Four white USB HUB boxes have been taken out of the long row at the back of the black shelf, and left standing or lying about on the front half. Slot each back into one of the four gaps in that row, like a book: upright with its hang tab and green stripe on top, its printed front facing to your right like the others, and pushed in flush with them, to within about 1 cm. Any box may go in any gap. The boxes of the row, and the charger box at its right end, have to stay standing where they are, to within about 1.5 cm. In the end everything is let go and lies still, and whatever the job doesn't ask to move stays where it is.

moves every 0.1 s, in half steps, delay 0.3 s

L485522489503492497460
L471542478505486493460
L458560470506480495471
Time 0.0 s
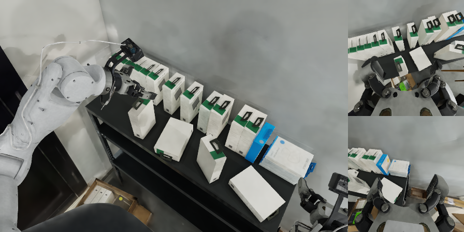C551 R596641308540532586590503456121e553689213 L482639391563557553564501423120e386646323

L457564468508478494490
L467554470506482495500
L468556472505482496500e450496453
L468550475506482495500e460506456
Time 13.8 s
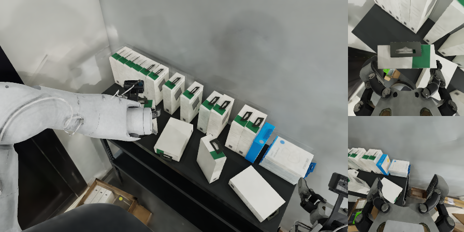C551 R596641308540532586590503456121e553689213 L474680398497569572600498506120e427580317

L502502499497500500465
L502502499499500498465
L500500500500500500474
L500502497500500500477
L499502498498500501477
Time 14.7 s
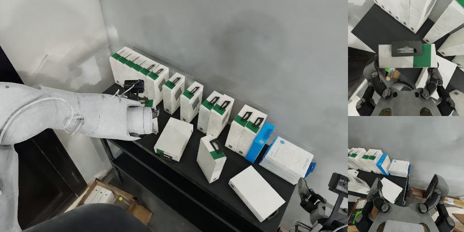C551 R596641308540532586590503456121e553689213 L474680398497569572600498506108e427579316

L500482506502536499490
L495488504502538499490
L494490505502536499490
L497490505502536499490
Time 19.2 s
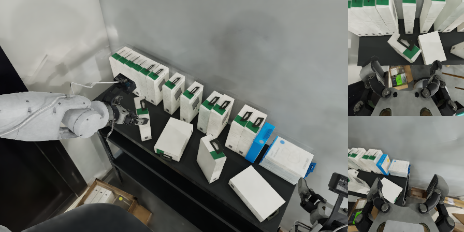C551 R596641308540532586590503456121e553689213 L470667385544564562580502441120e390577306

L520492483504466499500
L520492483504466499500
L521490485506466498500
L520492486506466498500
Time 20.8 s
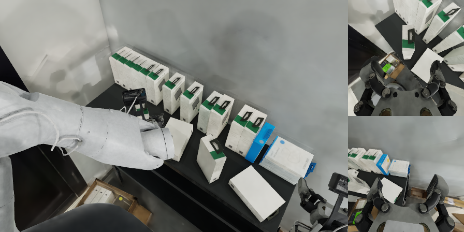C551 R596641308540532586590503456121e553689213 L477663377479557579596499526120e432571307

L500494503
L500494503
L500496503
hold
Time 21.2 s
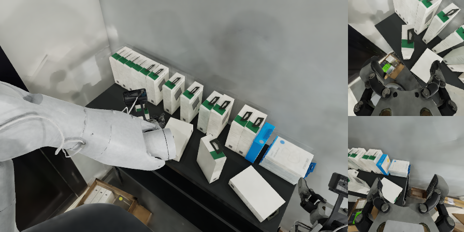C551 R596641308540532586590503456121e553689213 L478663377479556580596498527120e434571305

hold
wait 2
L500520521500502500461
L501538538500502500461
L496542529498500501472
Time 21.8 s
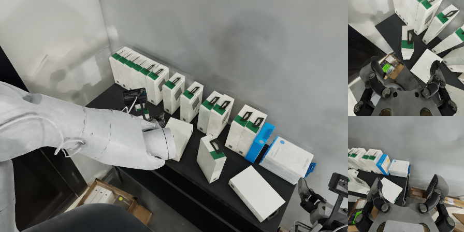C551 R596641308540532586590503456121e553689213 L478662377479556580596498527120e435571306

L495536522498500501490e525514505
L495532522e526510499
L493528522
L494524518
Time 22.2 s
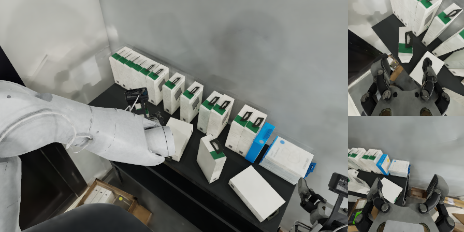C551 R596641308540532586590503456121e553689213 L478667382480555581597498526083e436574309

L496516508
L495514507
L496514508e516502494
L495516510e520502493
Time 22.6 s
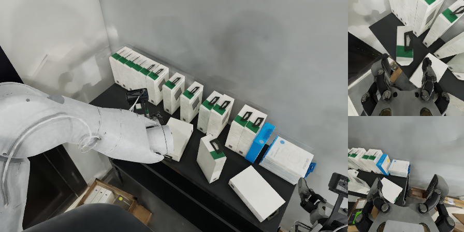C551 R596641308540532586590503456121e553689213 L477672387480555581597498526081e440577310

L495512510
L496514508
L498514507
L498510504
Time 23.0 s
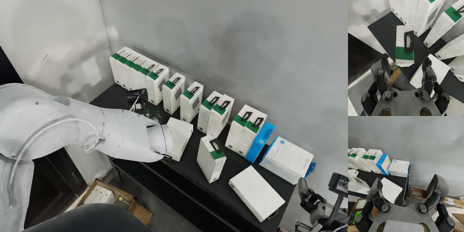C551 R596641308540532586590503456121e553689213 L477674388480556581597498526081e441577310

L498506501
L499504498
hold
hold
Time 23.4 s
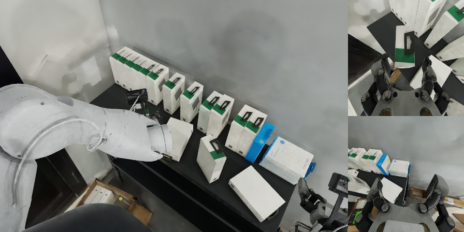C551 R596641308540532586590503456121e553689213 L476676390480555581597498526081e442578311

hold
L500502500500500500460
L500502500500500500460
L500500500500500500460
L500498500500500500474
L500500500500500500484
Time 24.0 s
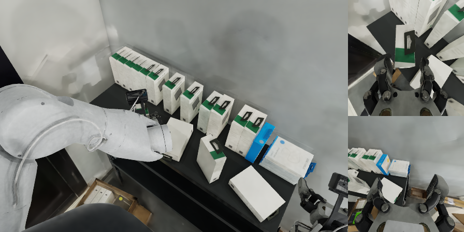C551 R596641308540532586590503456121e553689213 L476676390480556580597498526070e442579311

L500500500500500500487
L500500500500500500488
L500500500500500500488
L502488514500510500490
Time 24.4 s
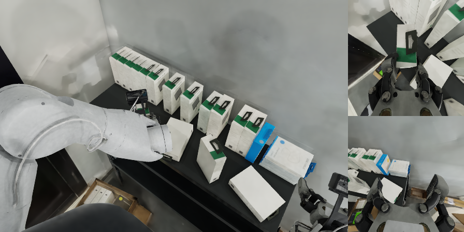C551 R596641308540532586590503456121e553689213 L476676390480556580597498526038e442578311

L502478527500520500490
L500480531500528500490
L501490528502536499490
L498498525500538500490
L495500525500536500490
L497500524500534500490
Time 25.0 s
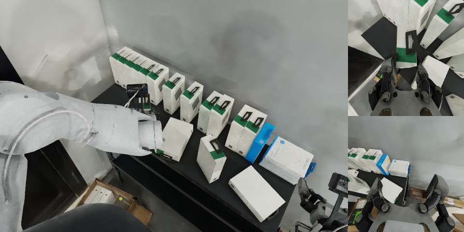C551 R596641308540532586590503456121e553689213 L478674394491556582599499512038e437577312

L495500522500530500490
L496498517500522500490
L496498517502518499490
L500496518502518499490
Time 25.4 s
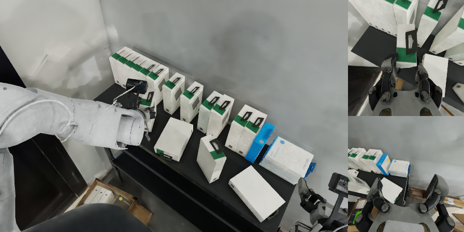C551 R596641308540532586590503456121e553689213 L479675398516556581598499481038e428576313

L497498518502516499490
L500496518502518499490e478506508
L500496513500512500490e482506507
L498496510
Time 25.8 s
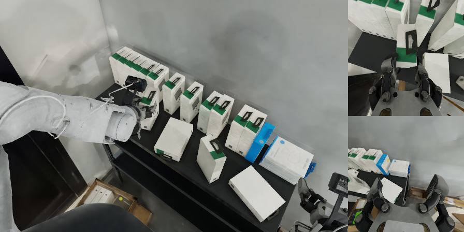C551 R596641308540532586590503456121e553689213 L479675400528556578594498467038e424576314

L501496504
L503496503
hold
hold
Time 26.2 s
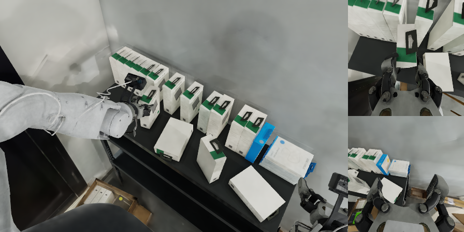C551 R596641308540532586590503456121e553689213 L479675402533557575592498461038e421577315

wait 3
L499496514493506501490
L496492527485512505490
L496488532487506506490
L505488527493500504490
L515494511
L517498499
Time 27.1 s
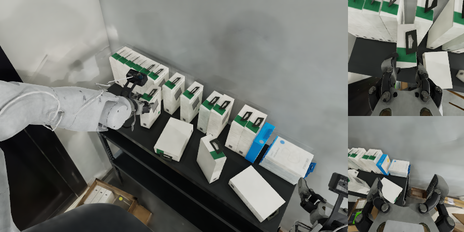C551 R596641308540532586590503456121e553689213 L479675404536561570590497456038e421577315

L511500501498502501490
L508502509498506501490
L503502519500510500490
L498502523500510500490
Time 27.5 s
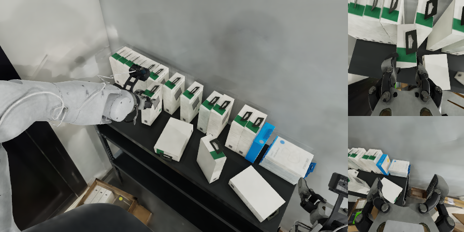C551 R596641308540532586590503456121e553689213 L481673407535564568590497456038e422578315

L494504526502508499490
L499502527502510499490
L505506530506510498490
L509506532509508495490
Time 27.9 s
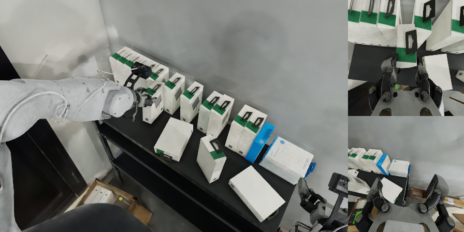C551 R596641308540532586590503456121e553689213 L482674410540564565586497450038e423580317

L511510528506504495490e494530521
L512508524505502496490e494526518
L514504520
L513504515503502497490
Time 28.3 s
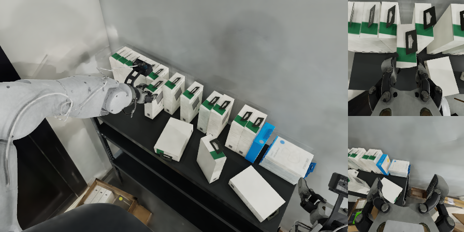C551 R596641308540532586590503456121e553689213 L483674415546561565583497444038e423584320

L509504511
L509504511503502497490
L509504511
L510504512503500497490
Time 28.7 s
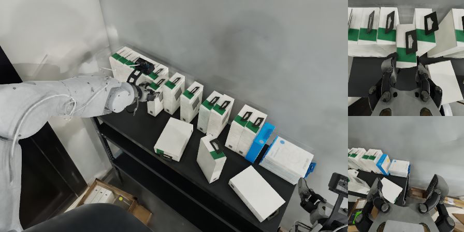C551 R596641308540532586590503456121e553689213 L486676419548558566582497443038e423588323

L509502508
L507502502
hold
hold
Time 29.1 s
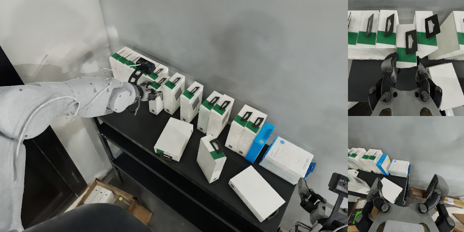C551 R596641308540532586590503456121e553689213 L487676421549557566582497442038e424590324

hold
L502500499500500500517
L499498498500500500517
L486506480500500500513
L472514461
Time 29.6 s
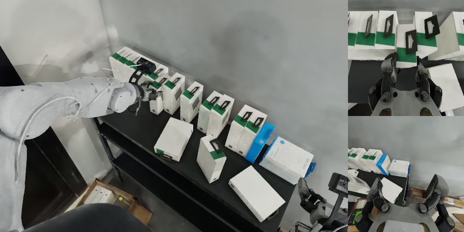C551 R596641308540532586590503456121e553689213 L487676421549556567582497442039e424590324

L469530458498504501500
L478538461498508501500
L496552461498514501500
L510560460500520503500
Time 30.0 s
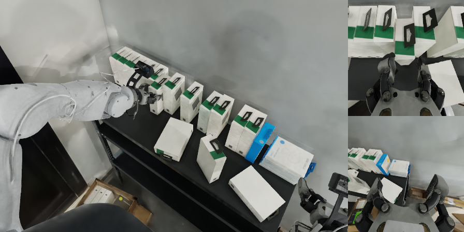C551 R596641308540532586590503456121e553689213 L485678417550555567581497442053e422588323

L508546472500514503500e493522514
L510540487498514501500e495528515
L522536495500518500500
L523528512498512501500
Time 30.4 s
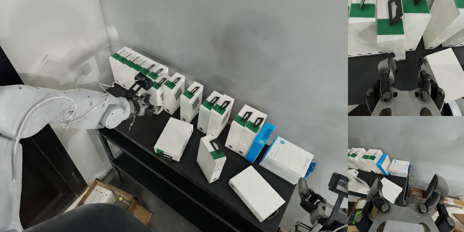C551 R596641308540532586590503456121e553689213 L486686410556555561575498433053e421591325

L523514527
L524502535
L522502532
L518504527
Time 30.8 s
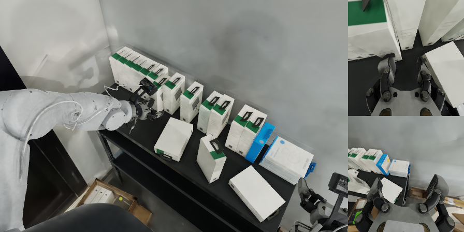C551 R596641308540532586590503456121e553689213 L490692410561556556568498427053e423596328

L517504523
L509504511e498516507
L503502503e493508504
L478482477
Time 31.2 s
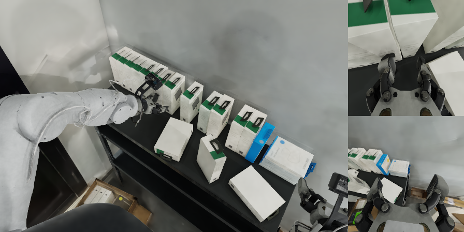C551 R596641308540532586590503456121e553689213 L493691416561556556568498427053e426600329

L455462454
L446430462
L449412477
L471438493e449464477
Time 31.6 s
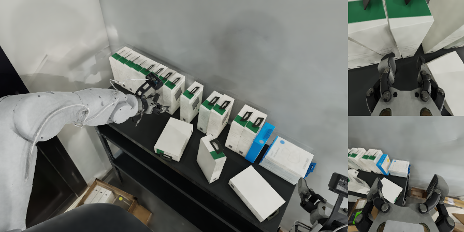C551 R596641308540532586590503456121e553689213 L493690414561556556568498427053e423599328

L487478498e471492493
L497502497
hold
hold
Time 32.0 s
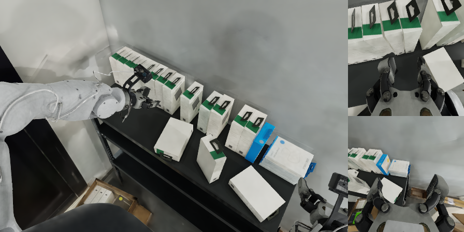C551 R596641308540532586590503456121e553689213 L485677410561556556568498427053e414588323

L497502500
L497502500
hold
hold
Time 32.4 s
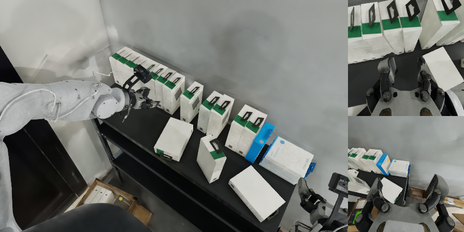C551 R596641308540532586590503456121e553689213 L485677410561556556568498427053e413588323

L507508471498494501540
L515514443497490503540
L516512445496494501540
L517510446496492501537
L516514439495486504525
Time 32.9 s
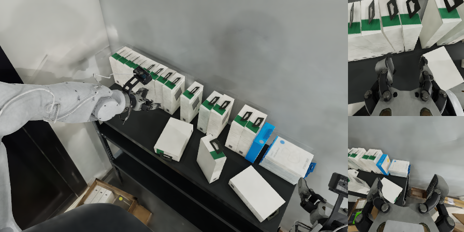C551 R596641308540532586590503456121e553689213 L485678407559557558571498429074e413587323

L525516424494486505512
L518510448497492503500e496494495
L518510450496490501500e496498498
L516514442494484502500
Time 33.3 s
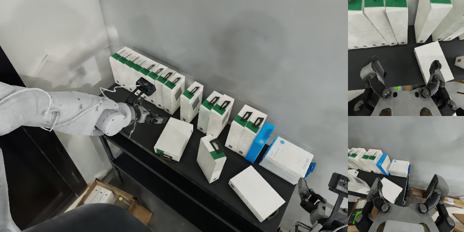C551 R596641308540532586590503456121e553689213 L488681396552560561577498436119e413584320

L525516424493486504500
L518510448494492502500
L517510449495492504500
L515514443495486504500
